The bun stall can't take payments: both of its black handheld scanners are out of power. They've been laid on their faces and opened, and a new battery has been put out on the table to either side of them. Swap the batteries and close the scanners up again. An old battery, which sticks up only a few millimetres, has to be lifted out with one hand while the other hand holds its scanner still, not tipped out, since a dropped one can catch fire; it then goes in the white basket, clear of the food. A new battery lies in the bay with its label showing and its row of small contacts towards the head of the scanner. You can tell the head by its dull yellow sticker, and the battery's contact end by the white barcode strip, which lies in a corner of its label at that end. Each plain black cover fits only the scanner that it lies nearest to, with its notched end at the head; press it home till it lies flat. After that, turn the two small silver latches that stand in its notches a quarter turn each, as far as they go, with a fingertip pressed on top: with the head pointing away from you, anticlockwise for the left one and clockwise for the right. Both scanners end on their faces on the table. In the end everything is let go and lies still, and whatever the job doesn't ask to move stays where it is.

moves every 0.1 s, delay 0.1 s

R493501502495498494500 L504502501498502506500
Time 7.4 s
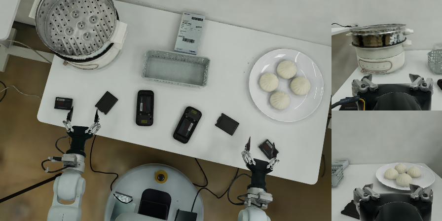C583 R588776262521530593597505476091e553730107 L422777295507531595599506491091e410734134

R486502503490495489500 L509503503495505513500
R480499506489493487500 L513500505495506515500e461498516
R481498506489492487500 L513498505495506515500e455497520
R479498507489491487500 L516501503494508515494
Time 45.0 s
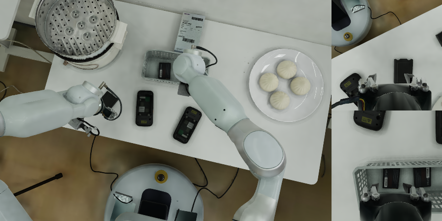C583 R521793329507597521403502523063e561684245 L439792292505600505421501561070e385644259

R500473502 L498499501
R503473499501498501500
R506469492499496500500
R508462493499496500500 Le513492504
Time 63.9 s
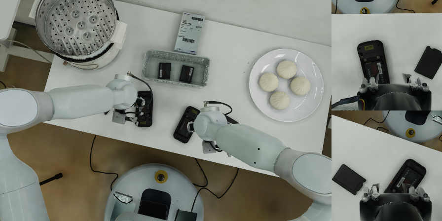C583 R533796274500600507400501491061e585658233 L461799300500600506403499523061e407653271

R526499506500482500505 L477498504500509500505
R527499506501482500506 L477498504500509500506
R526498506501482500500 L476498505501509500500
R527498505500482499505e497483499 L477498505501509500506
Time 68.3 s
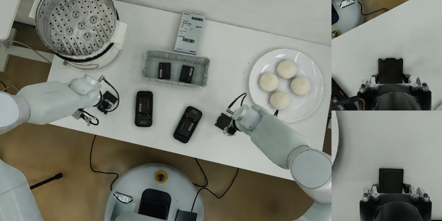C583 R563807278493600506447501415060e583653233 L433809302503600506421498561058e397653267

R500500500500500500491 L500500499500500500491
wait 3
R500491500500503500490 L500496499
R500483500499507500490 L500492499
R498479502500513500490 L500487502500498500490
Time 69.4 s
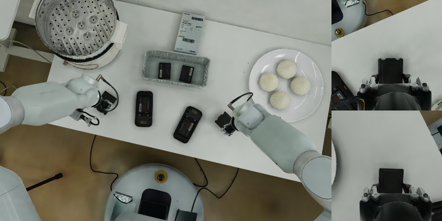C583 R561799277496600506426501433060e586648230 L433803301502600505416499555058e395649266

R481494499500519501490 L516487504501491500490
R481497497500519501490e494497504 L519492502501491500490
R481500496500519500490e490497507 L519494502501492500490
R482500496500518499490 L520497501501492500490
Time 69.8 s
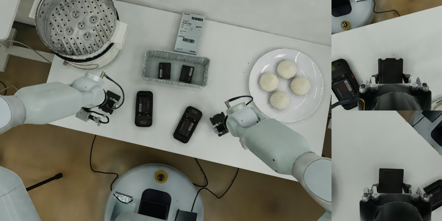C583 R554797276497600507409500458060e586648229 L439799301501600505410499543058e397647266

R481500498500519500490 L519499500501492500490
R480500497500519500490 L519499500500492500490
R479500497500518500490 L519499501500492500490
R479500497500518500490 L519499502501491500490
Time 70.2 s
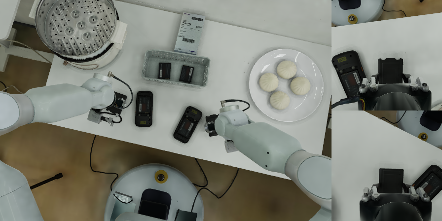C583 R547796275500600507401502485060e584649231 L446799300500600505405499531058e401648267

R480501497501519500490 L518499502501491500490
R480501497501519501490 L519499501501492500490
R480501496500519501490 L519499502501492500490
R481500497500519500490 L519498502500491500490
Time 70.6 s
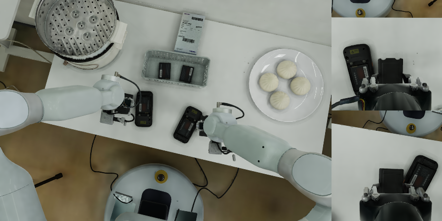C583 R540797273502600508401501514060e582651233 L453799299500600506402499519058e405649269

R479500497501518500490 L518498502501491500490
R479500496501518500490 L518499503501492500490
R481501496501517501490 L516499501500493500490
R487501497500511501490e501511501 L511499503501495500490
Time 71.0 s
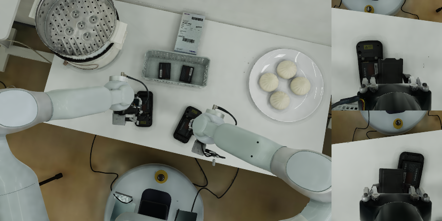C583 R533796272505600508409501540060e581654235 L460799298499600505400499507058e409651271

R490501497500504500490 L509499503
R491502499 L508501501
R491502499 L509501502
R492502499 L507500503
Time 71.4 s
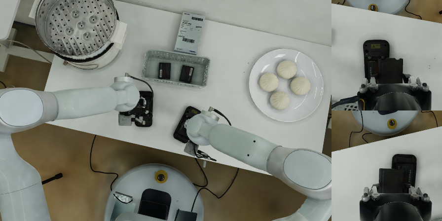C583 R529797272505600508411501546060e580657236 L464799298499600506400499504058e411652271

R495503499 L505502503
R496506500 L504504503
R497506500 L503505502
R498504501 L503502503
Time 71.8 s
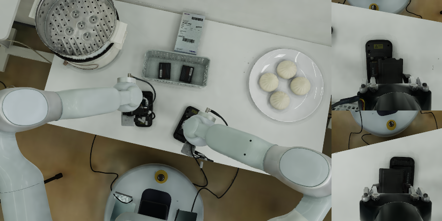C583 R527798271505600508411501546060e579658237 L465801298499600506400498504058e413653272

R500501502 L502500503
R500500502 L501499504
L501499503
L501499503
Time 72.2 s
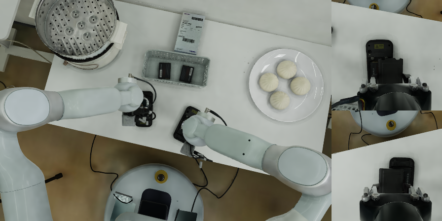C583 R526799271505600508411501546060e578659237 L466802298499600506400498504058e414654272

L501499502
L500499502
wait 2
R493500502 L507499499
R486500504 L514499497
R488500502 L512500497
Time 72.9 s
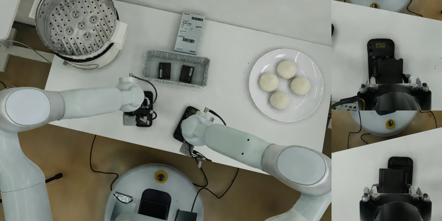C583 R525799272505600508411501546060e578659238 L468801298499600506400499503058e414654272

R490501502 L509502497
R491502502e499510502 L507502497
R490501501e500511501 L508501497
R494504500 L504504498
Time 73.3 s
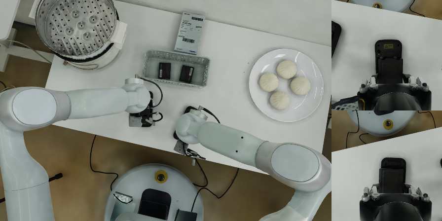C583 R520799273505600508411501546060e575661239 L472801297499600506400499503058e417655273

R499506500 L502507498
R500506500 L500507498
R500505499 L499505499
R501505499e504509498 L499505500e496508500
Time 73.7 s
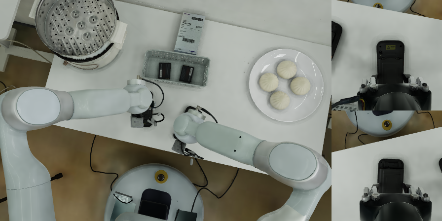C583 R519801273505600508411501546060e575664240 L473803297499600506400499503058e418656273

R501505499e505510497 L499505499e496509500
R501505498 L499505498
R501505498 L499506498
R502504497 L498507497
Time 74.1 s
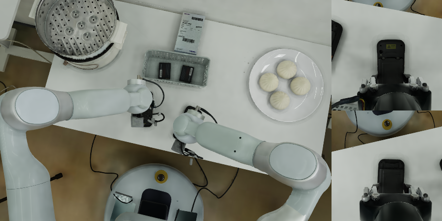C583 R519802273505600508411501546060e576666239 L473803298499600507400499503058e417658273

R502503497 L497507496
R502502497 L497507496
R502502497 L497507496
R502502497 L497507496
R502502497 L497507496
R502502497 L497507496
R501502497 L497507496
R501502497 L497507496
R501502498 L497507496
R501501498 L497507496
R501501498 L497507496
R501502498 L497507496
R501502498 L497507496
R501501498 L497507496
R501501498 L497502496
R501502498 L497497496
R501502498 L497498496
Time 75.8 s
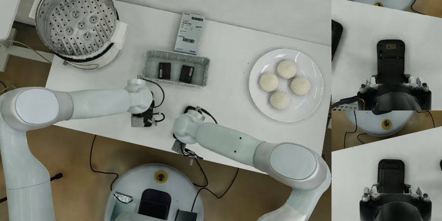C583 R519803273505599509411500546060e576667239 L473803298499600507400499503058e417658273

R501501498 L498499498
R501501498 L499502499
R501502498 L499503499
R501502498 L498505499
